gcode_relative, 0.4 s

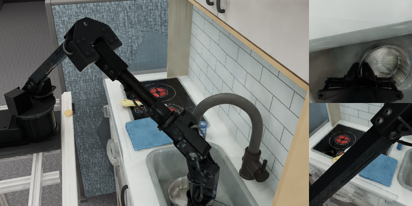R 315 -281 29, 1 -2 -100, 15 99 -1, 6. Camera 146 -660 553, 18 82 -54, 98 -22 0

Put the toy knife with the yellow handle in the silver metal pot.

G91 G1 X0.0 Y0.1 Z-0.7 A-0.1 B0.1 C0.0 S24.4
